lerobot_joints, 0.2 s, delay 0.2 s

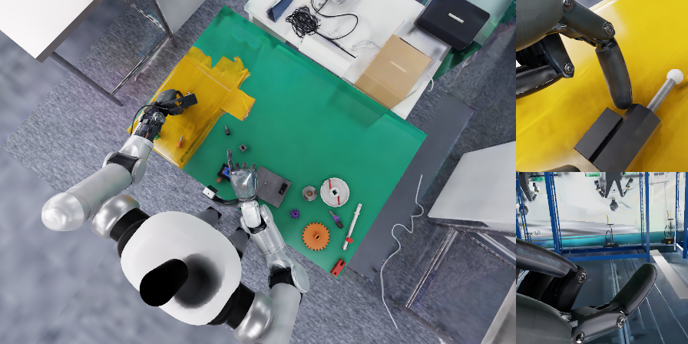R joints -35 -8 67 -89 79 -19 20, 360 81 300, 71 59 -39, 28 27 92, 98, tips 104 105 75, 61 168 147, 33 96 74, 11 104 76, -12 113 68. L joints -26 16 17 -47 -56 -12 7, 458 490 25, 24 -22 -94, -85 -52 -10, 42, tips 51 -124 96, 3 -142 151, -10 -96 73, -31 -98 75, -50 -97 68. Camera 291 -68 1117, 11 7 -99, 59 -80 1
{"right_j1.pos": -34.8, "right_j2.pos": -7.6, "right_j3.pos": 67.2, "right_j4.pos": -88.9, "right_j5.pos": 79.4, "right_j6.pos": -19.4, "right_j7.pos": 20.0, "right_grip.pos": 94, "right_thumb_x.pos": 103.5, "right_thumb_y.pos": 104.7, "right_thumb_z.pos": 75.2, "right_index_x.pos": 60.7, "right_index_y.pos": 168.0, "right_index_z.pos": 146.8, "right_middle_x.pos": 32.8, "right_middle_y.pos": 95.6, "right_middle_z.pos": 73.8, "right_ring_x.pos": 10.8, "right_ring_y.pos": 104.2, "right_ring_z.pos": 76.1, "right_little_x.pos": -11.5, "right_little_y.pos": 113.4, "right_little_z.pos": 67.5, "left_j1.pos": -26.0, "left_j2.pos": 15.6, "left_j3.pos": 17.5, "left_j4.pos": -47.0, "left_j5.pos": -55.6, "left_j6.pos": -12.3, "left_j7.pos": 7.3, "left_grip.pos": 43, "left_thumb_x.pos": 50.5, "left_thumb_y.pos": -123.7, "left_thumb_z.pos": 95.8, "left_index_x.pos": 2.6, "left_index_y.pos": -142.2, "left_index_z.pos": 151.1, "left_middle_x.pos": -10.2, "left_middle_y.pos": -96.0, "left_middle_z.pos": 73.3, "left_ring_x.pos": -30.9, "left_ring_y.pos": -97.5, "left_ring_z.pos": 74.8, "left_little_x.pos": -50.0, "left_little_y.pos": -97.1, "left_little_z.pos": 68.3}

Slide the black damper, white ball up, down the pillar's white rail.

{"right_j1.pos": -34.8, "right_j2.pos": -7.6, "right_j3.pos": 67.2, "right_j4.pos": -88.9, "right_j5.pos": 79.4, "right_j6.pos": -19.4, "right_j7.pos": 20.0, "right_grip.pos": 93, "right_thumb_x.pos": 103.8, "right_thumb_y.pos": 104.3, "right_thumb_z.pos": 75.2, "right_index_x.pos": 60.8, "right_index_y.pos": 168.8, "right_index_z.pos": 146.7, "right_middle_x.pos": 32.8, "right_middle_y.pos": 95.6, "right_middle_z.pos": 73.8, "right_ring_x.pos": 10.8, "right_ring_y.pos": 104.2, "right_ring_z.pos": 76.1, "right_little_x.pos": -11.5, "right_little_y.pos": 113.4, "right_little_z.pos": 67.5, "left_j1.pos": -27.0, "left_j2.pos": 15.9, "left_j3.pos": 17.1, "left_j4.pos": -44.4, "left_j5.pos": -55.9, "left_j6.pos": -11.3, "left_j7.pos": 6.3, "left_grip.pos": 18, "left_thumb_x.pos": 46.8, "left_thumb_y.pos": -126.6, "left_thumb_z.pos": 88.0, "left_index_x.pos": 3.8, "left_index_y.pos": -133.9, "left_index_z.pos": 148.0, "left_middle_x.pos": -10.2, "left_middle_y.pos": -96.0, "left_middle_z.pos": 73.4, "left_ring_x.pos": -30.9, "left_ring_y.pos": -97.5, "left_ring_z.pos": 74.8, "left_little_x.pos": -50.0, "left_little_y.pos": -97.1, "left_little_z.pos": 68.3}
